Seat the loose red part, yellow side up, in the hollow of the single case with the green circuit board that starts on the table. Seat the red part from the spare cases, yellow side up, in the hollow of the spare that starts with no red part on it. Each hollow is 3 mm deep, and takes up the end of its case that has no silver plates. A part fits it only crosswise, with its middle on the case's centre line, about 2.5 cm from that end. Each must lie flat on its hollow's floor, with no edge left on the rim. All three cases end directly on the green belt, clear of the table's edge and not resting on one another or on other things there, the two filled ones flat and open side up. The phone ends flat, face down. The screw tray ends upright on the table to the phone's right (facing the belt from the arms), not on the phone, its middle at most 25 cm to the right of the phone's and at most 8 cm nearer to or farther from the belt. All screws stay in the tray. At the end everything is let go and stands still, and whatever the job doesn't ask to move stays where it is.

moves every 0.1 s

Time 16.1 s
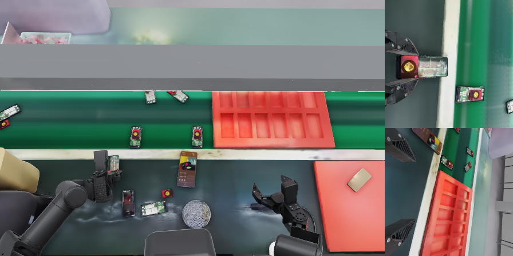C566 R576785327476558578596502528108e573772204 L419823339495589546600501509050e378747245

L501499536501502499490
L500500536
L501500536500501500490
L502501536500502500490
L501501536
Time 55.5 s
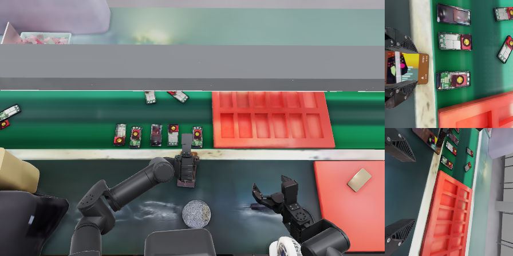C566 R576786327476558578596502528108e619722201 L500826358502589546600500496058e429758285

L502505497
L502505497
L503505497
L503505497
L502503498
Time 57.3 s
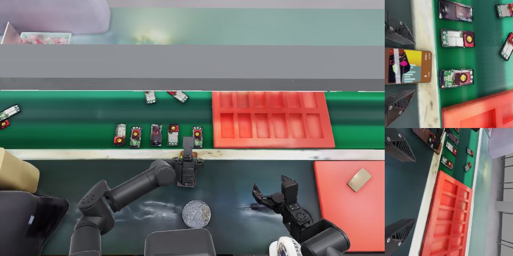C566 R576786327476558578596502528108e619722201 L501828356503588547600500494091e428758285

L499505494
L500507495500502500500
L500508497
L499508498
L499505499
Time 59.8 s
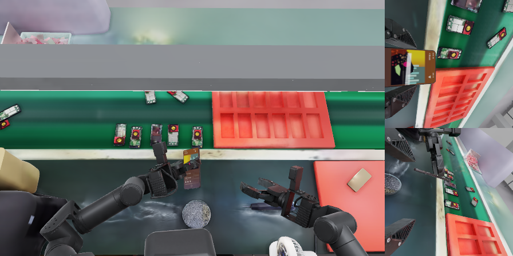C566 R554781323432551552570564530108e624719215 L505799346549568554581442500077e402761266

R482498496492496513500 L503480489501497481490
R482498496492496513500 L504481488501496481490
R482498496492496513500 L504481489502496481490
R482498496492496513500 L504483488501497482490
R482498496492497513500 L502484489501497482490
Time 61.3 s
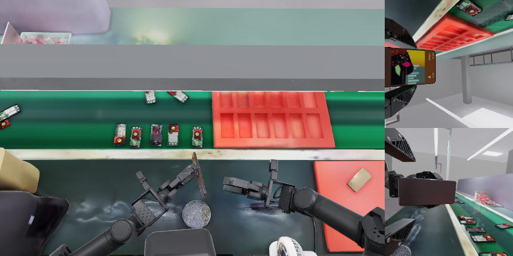C566 R527775319404508526510599506108e624707255 L510776333574505567506400501077e397768235

R488501498496498506500 L501495497501499495490
R490501497497498505500 L501495498500499495490
R494501498498499503500 L501498498500499497490
R495500499 L500498499
R494499500499499502500 L500498500
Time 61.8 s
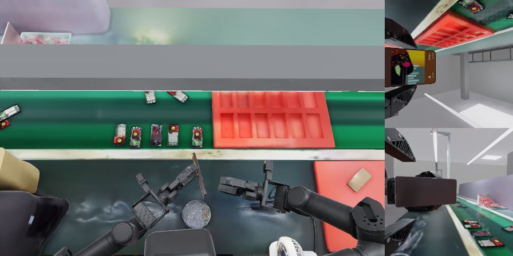C566 R523775318403503524503600502108e622707262 L510775332573501568501400500077e398768234

R492498500499499503500
R493500500
R496500500499500501500
R497500499
R499500499
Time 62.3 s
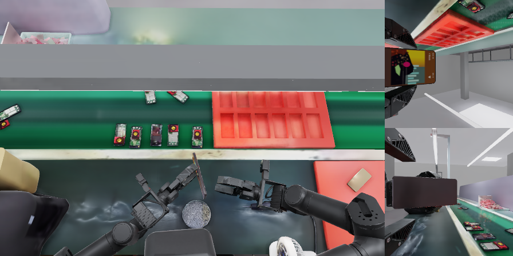C566 R520775318403500523500600500108e620707265 L510775332573501568501400500077e398768234

R500499499
hold
hold
R495499502500499500482
R490499505501499500482
R487500505501500500485
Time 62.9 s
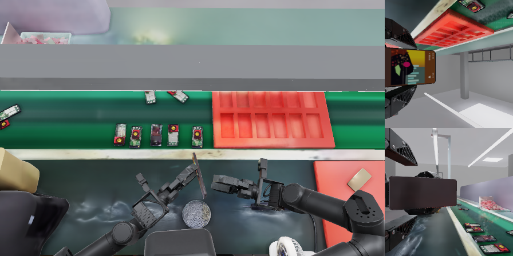C566 R518774320403500523500600501094e619707267 L510775332573500569501400500077e398768234

R488501504501500500493
R488500502
R490500502
R493500501
R493500500
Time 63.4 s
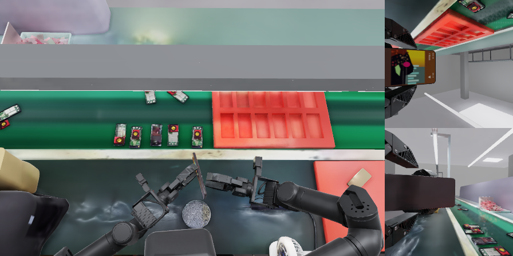C566 R513774321403500523500600502091e617707270 L510775332573500569501400500077e398768234

R493500500
R492500500
R493500500
R495500500
R498500499
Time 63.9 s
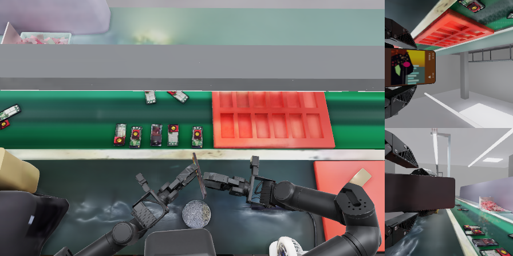C566 R511774322403500523500600502091e616707272 L510775332573500569501400500077e398768234

hold
hold
hold
R500500500500500500476
R500500500500500500476
R500500500500500500481
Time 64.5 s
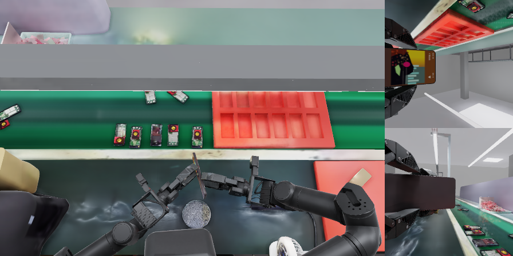C566 R511774322403500523500600502077e616707272 L510775332573500569501400500077e398768234

R500500500500500500491
R500500500500500500491
R500501500500500500491
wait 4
L500500500500500500524
L500500500500500500524
L500501500500500500520
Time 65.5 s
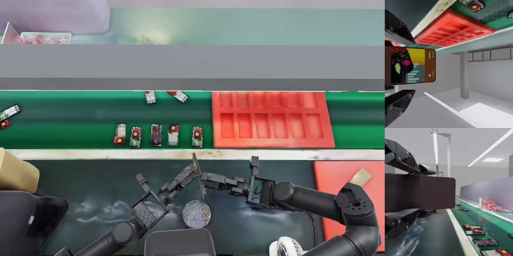C566 R511775322403500523500600502077e616708272 L510774332573500569500400500095e398768233

L500502500500500500508
L500502500
L500502500
hold
hold
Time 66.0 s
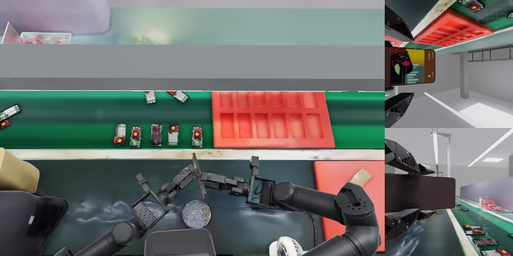C566 R511775322403500523500600502077e616708272 L510775332573500569500400500100e398768233

L495500495
L489500491
R501503497501500497490 L479500488
R502506494502500493490 L472499488
R496510491504500487490 L468499490
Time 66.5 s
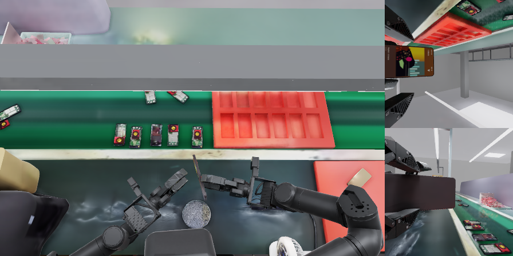C566 R511778320403508523509600504077e618707270 L501774328573499568500400500100e390762230

R489512490506500484490 L468498492
R484511489507499483490 L467498495
R483512489506499483490 L467497496
R482512489506499483490 L467497497
R481513488506498483490 L467497497
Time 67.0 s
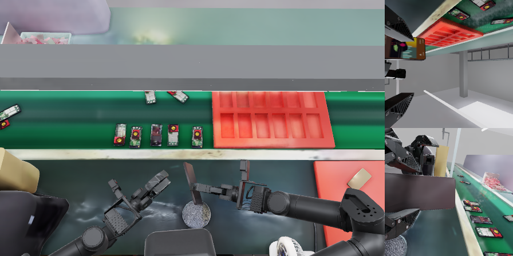C566 R504787316411537525541590514077e618705269 L485772326573499569499400500100e377747228

R479514487506498483490 L467497499
R478515487506498483490 L468498500
R477515486506498483490 L468497501
R477516486505498483490 L468498501
R477517486505498483490 L474499501
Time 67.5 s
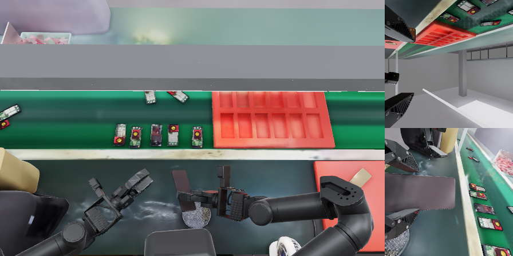C566 R496796312427562530569569523077e609704282 L469769327573499569499400499100e368730231

R477518485506497482490 L480500501
R476519484505497483490 L490501500
R475519485505497483490 L497501500
R475521486505498483490
R474522487506498483490
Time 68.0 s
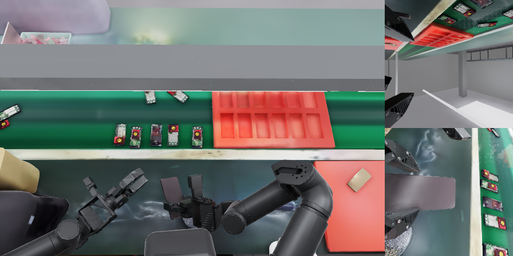C566 R488806308449579535586543529077e588709299 L465769327573500569500400499100e367724232

R475525487506498483490
R475526487506497483490
R477528489505498484490
R479527491504498487490
R485517494503499492490e479528496
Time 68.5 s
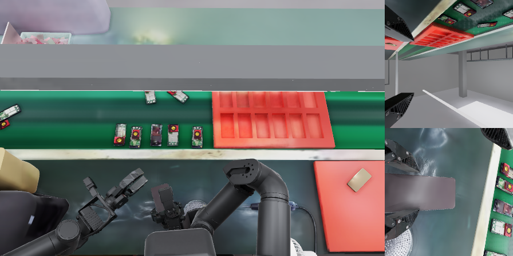C566 R477820303475587542593510534077e556720306 L465769327573500569500400500100e367724232

R490515495502499494490e493529493
R493517496501501495490
R493516496501500496490
R493512496501499497490e496520493
R497510498e503521493
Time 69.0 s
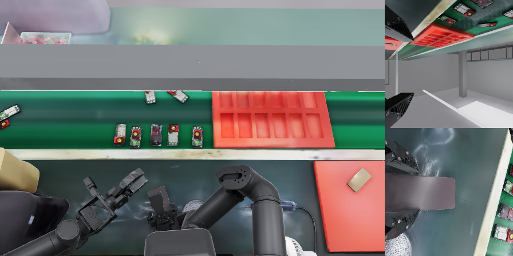C566 R474827302481588545593502536077e552730304 L465769327573500569500400500100e367724232

R498509498499501499490
R499507499
R499506500501500499490
R499507499e506517493
R500508499e508519491
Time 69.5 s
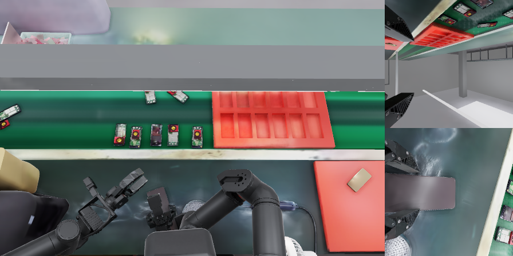C566 R474831302482587545593500536077e553736301 L465769327573500569500400500100e367724232

R501507498
R499503499
hold
hold
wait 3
R499501499500500499517
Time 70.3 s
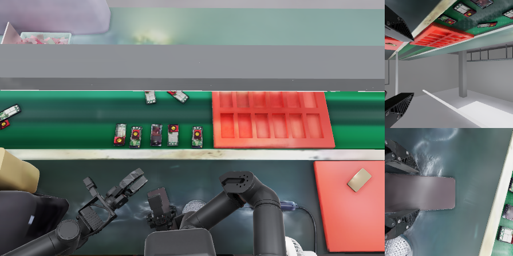C566 R474832302483588545594500535077e554738300 L465769327573500569500400500100e367724232

R499501499499500499517
R500501499499500500514
R501500501500500500507
hold
hold
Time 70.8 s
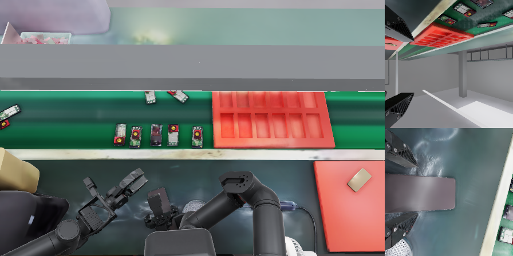C566 R474832302483588545594500535093e554738300 L465769327573500569500400500100e367724232

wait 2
R500489500
R500478500
R498461501
R498452501e511483507
R497456502e510485505
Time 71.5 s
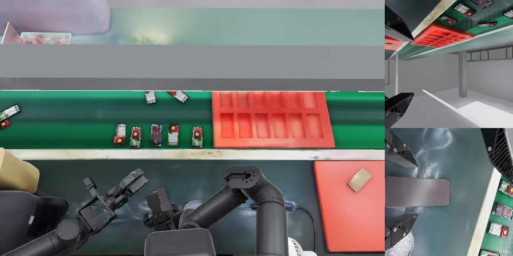C566 R474819301484588544594499535093e556733303 L465769327573500569500400500100e367724232

R497465502
R498481502
R498492502
hold
hold
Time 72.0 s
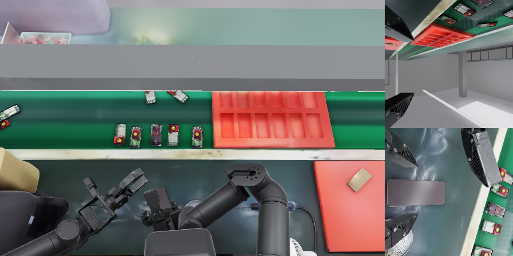C566 R474811302484588545594500535093e557729304 L465769327573500569500400500100e367724232

hold
hold
hold
hold
hold
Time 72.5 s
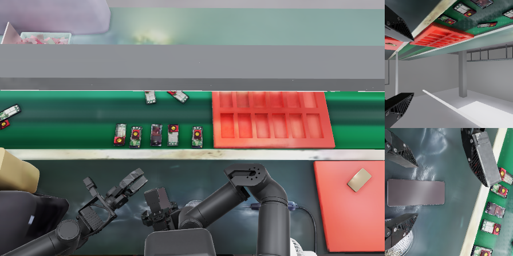C566 R474811302483588545594500535093e558729304 L465769327573500569500400500100e367724232

hold
hold
hold
hold
hold
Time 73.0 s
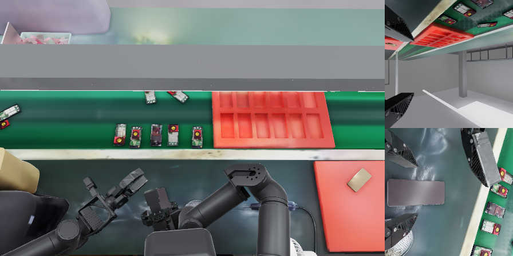C566 R474811302483588545594500535093e558729304 L465769327573500569500400500100e367724232

done
